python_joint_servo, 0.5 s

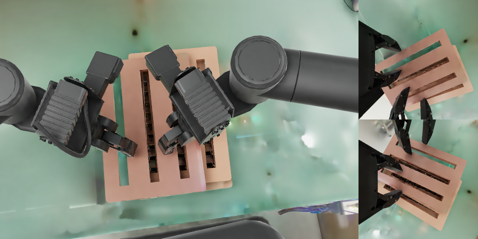R joints -61 -37 81 -108 -145 43 -75, 315 -32 83, -1 13 -99, 41 -90 -12, 69. L joints -65 47 -83 -108 144 56 69, 319 116 84, -3 -12 -99, -46 -88 12, 68. Camera 148 -20 873, 25 0 -97, -13 -99 -3
right.servo_j([-1.068, -0.637, 1.410, -1.885, -2.523, 0.745, -1.310])
right.gripper.move(0.069)
left.servo_j([-1.142, 0.828, -1.442, -1.880, 2.511, 0.985, 1.201])
left.gripper.move(0.068)

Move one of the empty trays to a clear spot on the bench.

right.servo_j([-1.094, -0.415, 1.460, -1.838, -2.516, 0.605, -1.331])
right.gripper.move(0.065)
left.servo_j([-1.112, 1.040, -1.373, -1.957, 2.424, 1.114, 1.025])
left.gripper.move(0.065)
